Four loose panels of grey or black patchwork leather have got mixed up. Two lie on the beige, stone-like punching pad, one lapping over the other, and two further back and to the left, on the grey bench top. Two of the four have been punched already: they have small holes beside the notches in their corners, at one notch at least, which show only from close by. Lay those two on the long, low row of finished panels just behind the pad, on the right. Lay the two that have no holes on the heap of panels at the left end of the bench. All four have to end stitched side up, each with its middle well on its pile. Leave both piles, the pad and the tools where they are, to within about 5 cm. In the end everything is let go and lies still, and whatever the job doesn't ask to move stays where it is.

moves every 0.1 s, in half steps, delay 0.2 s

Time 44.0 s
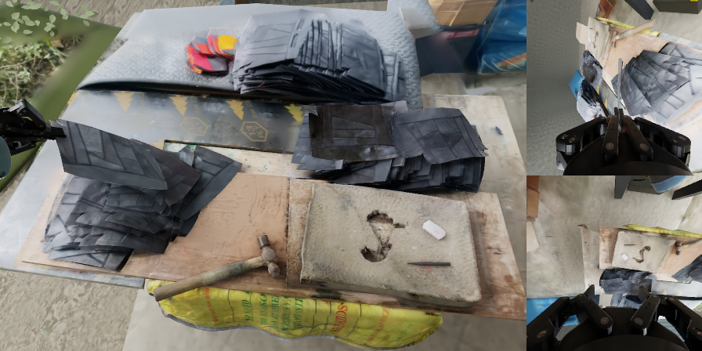C552 R615617341499588547400499501087 L395652390565563543442577474004

L489530496
L489530494
L489526494
L489526494
L489526494
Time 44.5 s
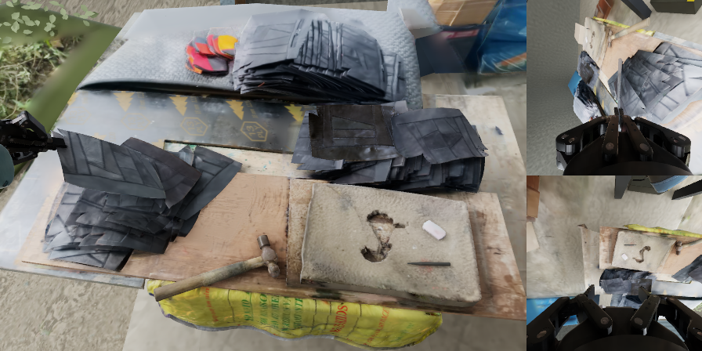C552 R615617341499588547400499501087 L393659388565563543442577474004

L489526494
L489526494
L489528494
L489528494
L489528494
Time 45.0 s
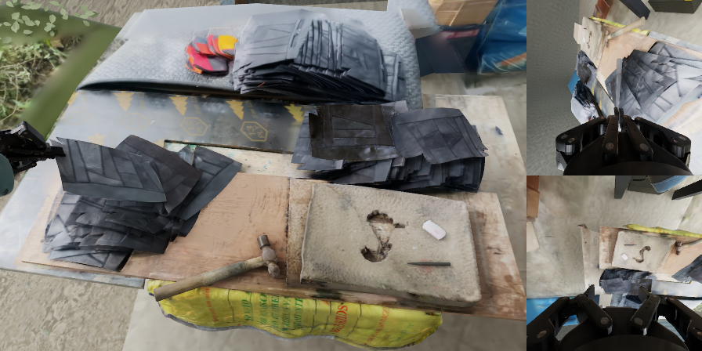C552 R615617341499588547400499501087 L391664387565563543442577474004

L487530494
L489528494
L489528494
L489528492
L489528494
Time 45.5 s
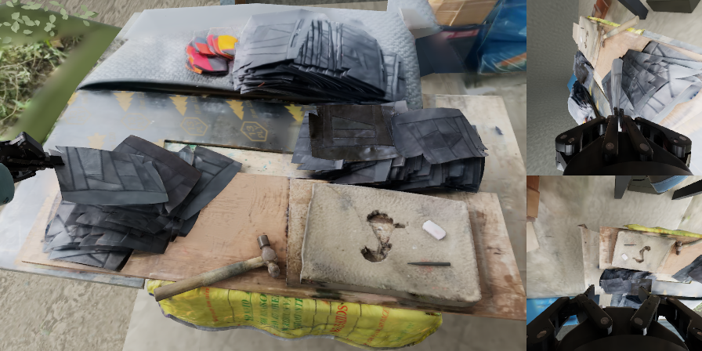C552 R615617341499588547400499501087 L388670386565563543442577474005

L489528494
L489530494
L489528492
L489528492
L487528492
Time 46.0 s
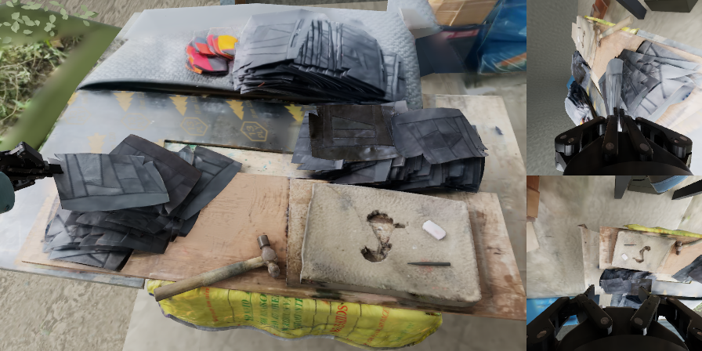C552 R615617341499588547400499501087 L386675384565563543442577474007

L489528494
L489528494
L489528494
L489528494
L491524495
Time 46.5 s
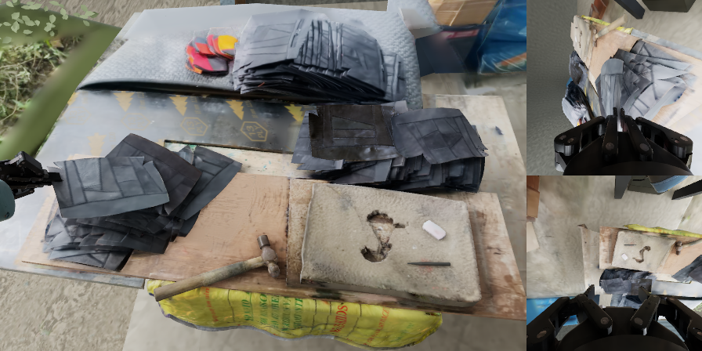C552 R615617341499588547400499501087 L383682383565563543442577474008

L493524497
L493524497
L495524497
L497524496
L498524498
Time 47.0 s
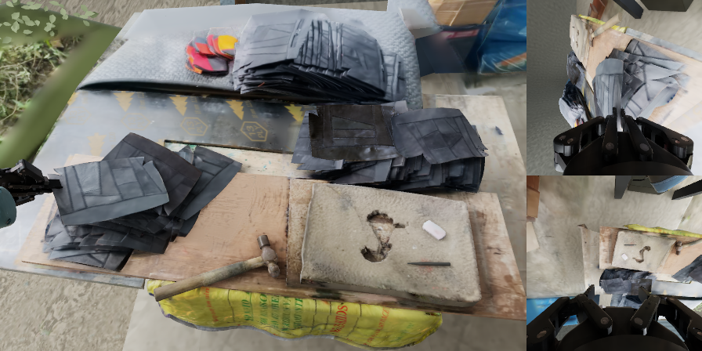C552 R615617341499588547400499501087 L382686382565563543442577474010

L498524498
L496524499
L498524498500500500514
L498524498
L497524496
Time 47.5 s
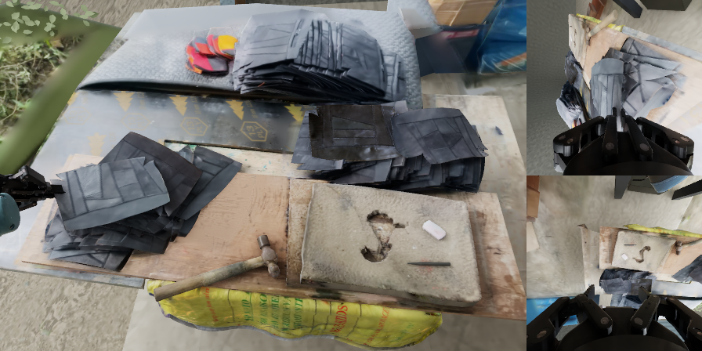C552 R615617341499588547400499501087 L381691382565563543442577474011

L495524497
L496522499500500500490
L498522498500500500490
L495512497500500500504
L491500493500500500511
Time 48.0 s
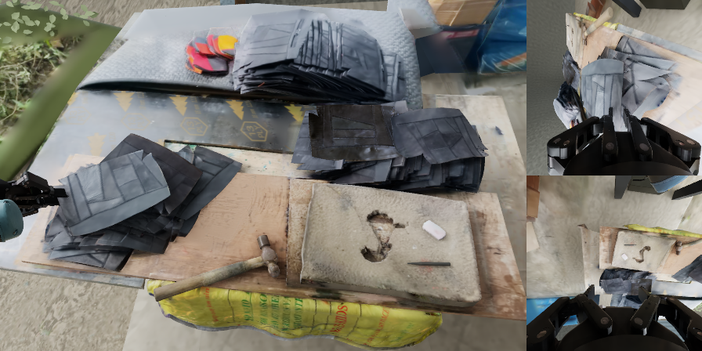C552 R615617341499588547400499501087 L380696381565563543442577474015

L477482485500500500516
L469466481500500500505
L459434474
L457410472
L471432482
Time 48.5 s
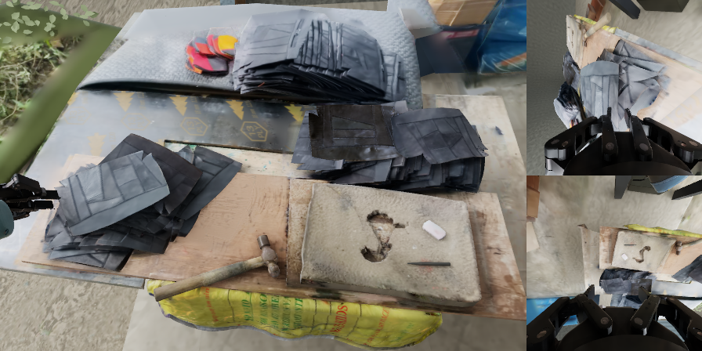C552 R615617341499588547400499501087 L375692378565563542443577473030

L487470494
hold
hold
L486456490500500500513
L473410482500500500513
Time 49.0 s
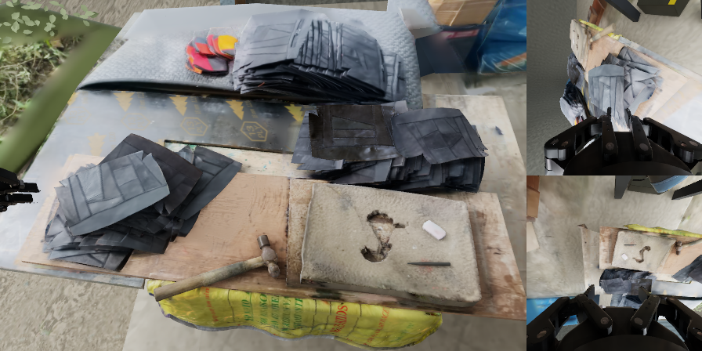C552 R615617341499588547400499501087 L372683375565563543442577474030

L455378471500500502535
L448382468500500502524
L439388461500500500540
L437392459502500500534
L459434474502500500523
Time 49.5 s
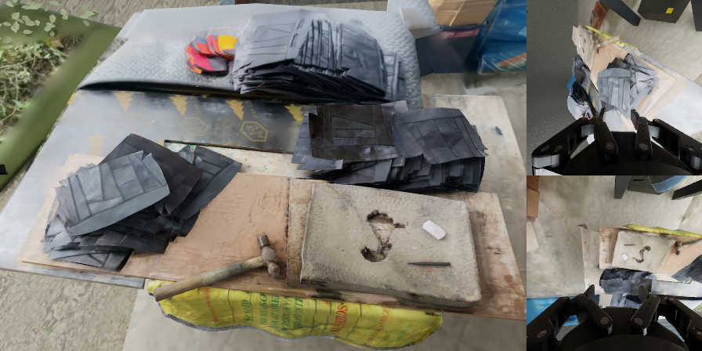C552 R615617341499588547400499501087 L364663370565563542442577473060

L484472488502500502512
hold
hold
hold
hold
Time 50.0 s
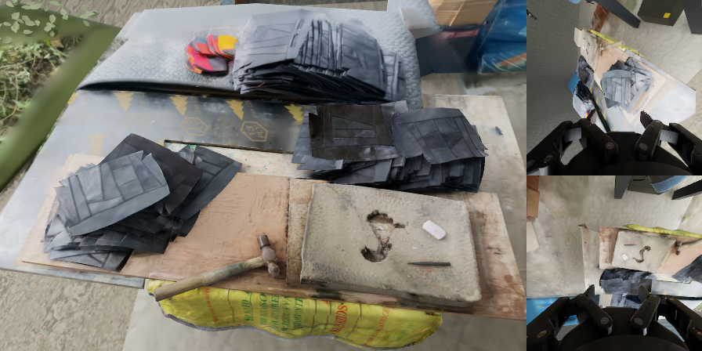C552 R615617341499588547400499501087 L357652366565563543442577474088

hold
hold
hold
hold
hold
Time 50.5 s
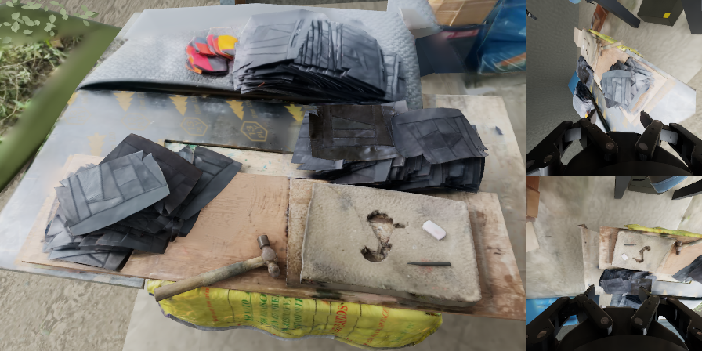C552 R615617341499588547400499501087 L357652366565563543442577474088

hold
hold
hold
hold
hold
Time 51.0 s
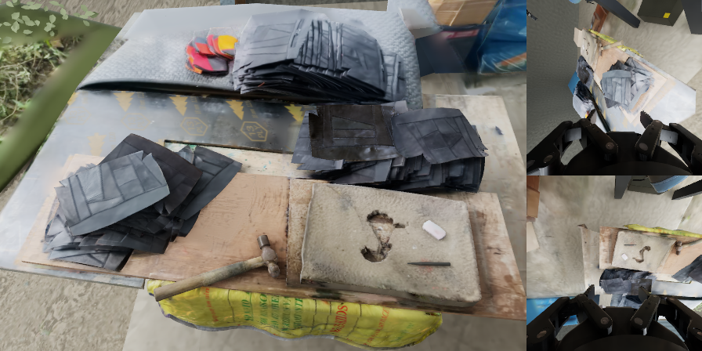C552 R615617341499588547400499501087 L357652366565563543442577474088

done
